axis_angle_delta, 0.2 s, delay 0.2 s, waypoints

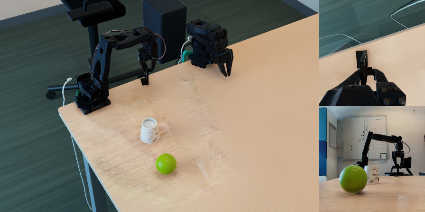R -7 228 54, -1 -1 -100, 38 93 -1, 13. Camera 1017 -431 998, -61 42 -68, 56 83 0

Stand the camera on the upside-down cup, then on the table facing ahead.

position: 0.3 -0.1 2.1; gripper: 0.0
